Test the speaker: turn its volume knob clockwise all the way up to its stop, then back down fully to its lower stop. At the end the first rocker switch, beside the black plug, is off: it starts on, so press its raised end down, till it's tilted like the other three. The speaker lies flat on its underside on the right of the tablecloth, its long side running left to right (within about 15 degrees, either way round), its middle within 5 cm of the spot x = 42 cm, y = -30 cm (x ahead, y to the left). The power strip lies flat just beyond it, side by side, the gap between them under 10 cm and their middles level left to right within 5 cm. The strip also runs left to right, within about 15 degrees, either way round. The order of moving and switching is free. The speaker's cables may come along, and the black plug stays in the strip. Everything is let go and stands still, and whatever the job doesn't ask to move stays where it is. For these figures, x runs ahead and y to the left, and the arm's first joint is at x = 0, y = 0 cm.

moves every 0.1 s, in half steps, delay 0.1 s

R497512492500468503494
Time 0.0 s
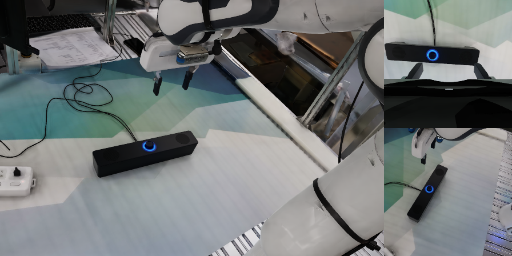C543 R522636426502600496584500555081e582528336

R494522482500436503494
R491534474501412504491
R488538471501400504494
R487540470502394506491
R488538471502392506493
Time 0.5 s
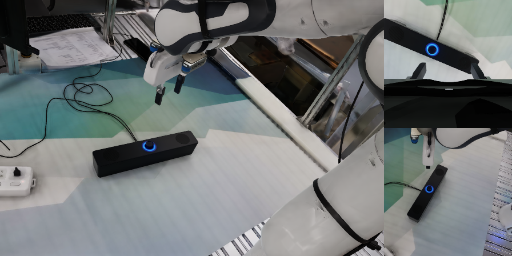C543 R520640423503600496554502584069e582528336

R491538472502392506490
R492536473502392506493
R491536474502392506491
R492538476501392504494
R490538477501392504500
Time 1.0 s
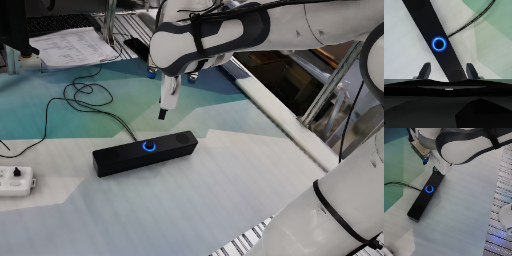C543 R518647417502600497488503599054e581528336

R491540479501390504500
R491542482502390506500
R492544483502392506500
R494546485502392506500
R495546486501392504500
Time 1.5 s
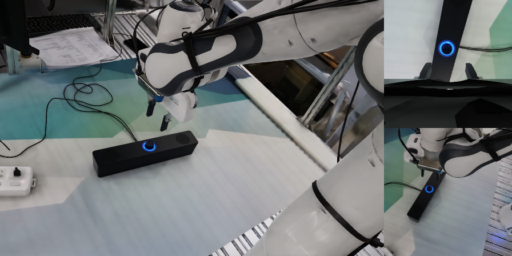C543 R517655412502600498428502569052e579528337

R496546491501392504500
R495548494501392504500
R496552498502410503500
R496558501502426503500
R497542502502454503500
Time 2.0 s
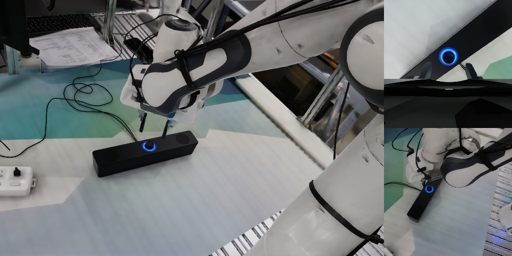C543 R516664410501600499401501512052e576529341

R498526504501474502500
R496510505501488502500
R498500507502492503500
R496496508502494503500
R498496507
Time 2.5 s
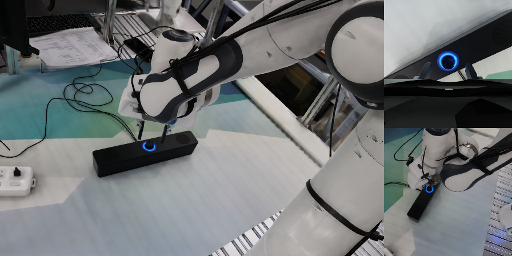C543 R516669410501600500400501497052e573530343

R498498504
R498498504
R498498504
R498498504
R498498504
R500498503
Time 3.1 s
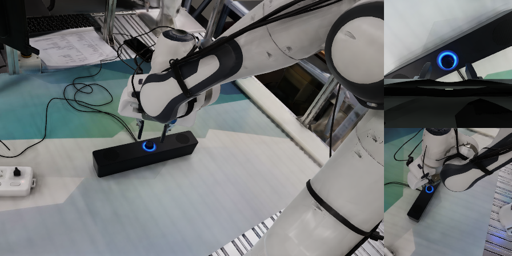C543 R516669410501600500400501496052e573530343

hold
hold
hold
hold
R499512498
R499526498
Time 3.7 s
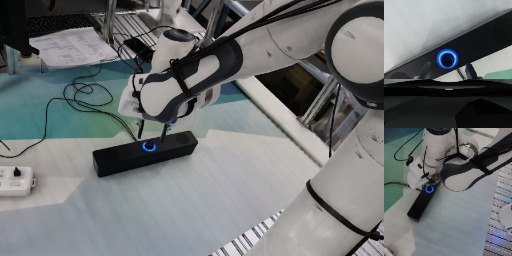C543 R516669410500600501400500495052e573530344

R499534498
R500542500
R498538501
R498534501
R497522502
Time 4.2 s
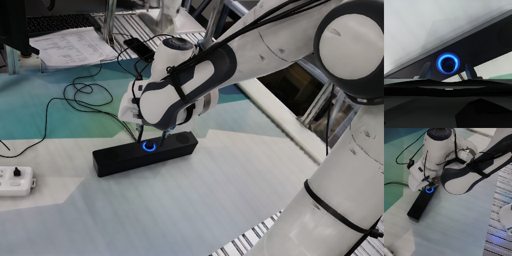C543 R516674410500600501400500495052e571531346

R497514502
R497506502498502501495
R495502504498502501495
R495502504498502501492
R497502502498500501492
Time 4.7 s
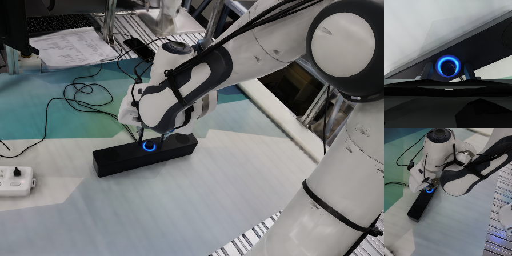C543 R516676410500600501400500496046e570532348

R497502502500500500492
R497502502500500500492
R497502502500500500492
R497502502499500498492
R497502502499500498492
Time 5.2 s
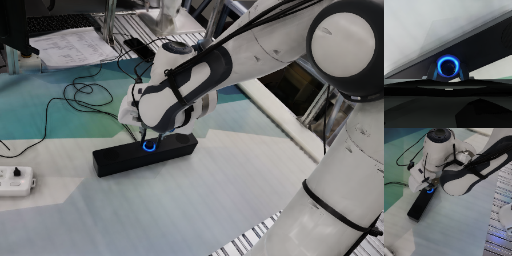C543 R516676410500600501400500496031e570532348

R497502502499500498492
R497502502499500498492
R497502502499500498492
R497502502499502498495
R497502502499502498495
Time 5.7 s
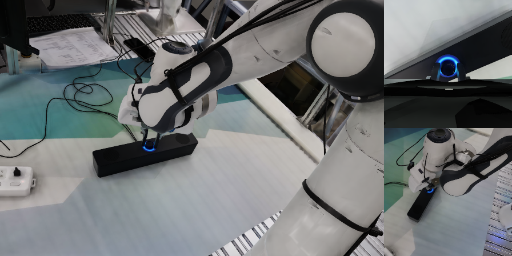C543 R516676410500600501400500496024e570532348

R497502502499502498506
R497502502
R497502502
R497502502
R497502502
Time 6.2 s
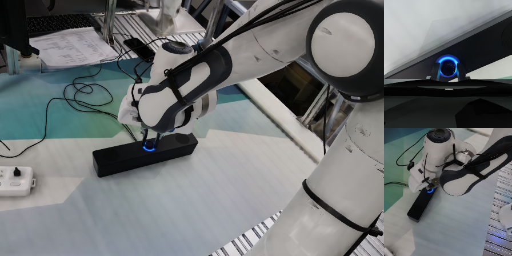C543 R516676410500600500400500496024e570532348

hold
hold
hold
hold
R498502501501542502500
R498502501501586502500
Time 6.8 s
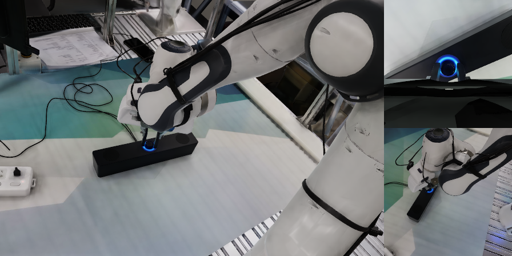C543 R516676410500600500400500498024e569532348

R498502501501620502500
R498502501501636502500
R500502503501642502500
R500502503501646502500
R500502503501646502500
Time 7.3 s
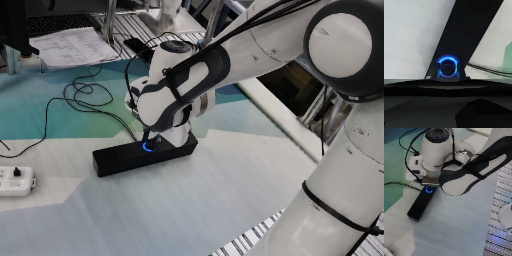C543 R516676410501600500426501567024e569532348

R501502502501648502500
R501502502501648502500
R501502502501648502500
R502502499501648502500
R502502499501648502500
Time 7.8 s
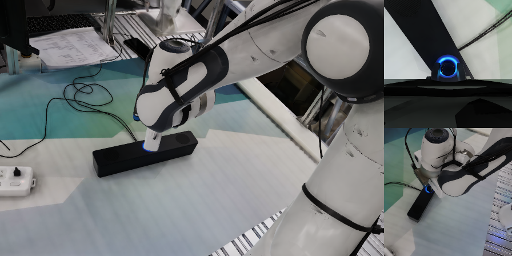C543 R516676410501600500511500599024e568532347

R502502499501648502500
R500502497501648502500
R500502497500648503500
R502502496500648503500
R501502494500648503500
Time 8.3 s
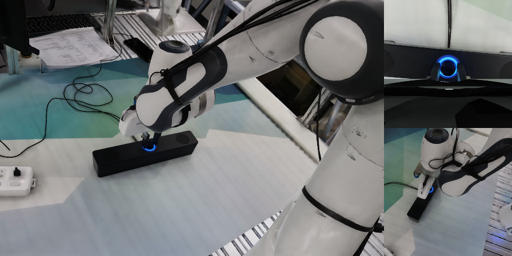C543 R516676411501600500587499549024e567532347

R501502494498648501500
R498502494498648501500
R498500494498648501500
R498500494500648500500
R496500495500648500500
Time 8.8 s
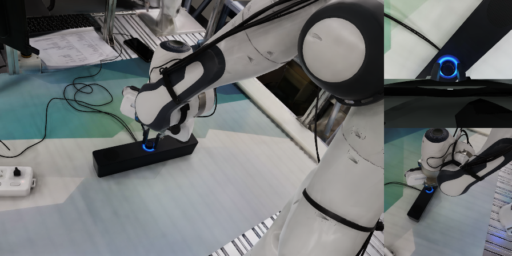C543 R516676411501600500591499458024e567532346

R496500495501648502500
R495500496500648503500
R500500500500500500500
R500500500500500500500
R500500500500480500500
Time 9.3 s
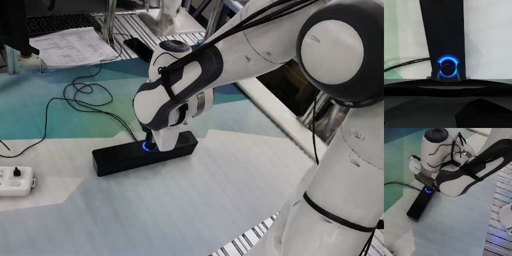C543 R516676411501600500540500408024e566532345

R500500500500484500500
R500500500500490500500
R500500500500492500500
R500500500500448500500
R500500500500404500500
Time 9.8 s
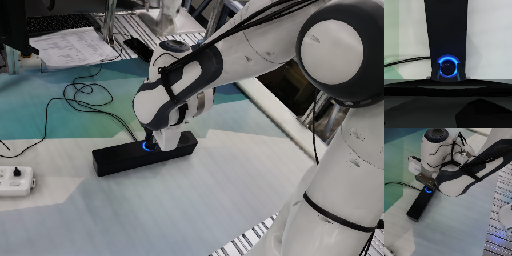C543 R516676411501600500547500412024e566532345

R502500499499370498500
R502500499499354498500
R502500499499346498500
R503500498499344498500
R503500498499342498500
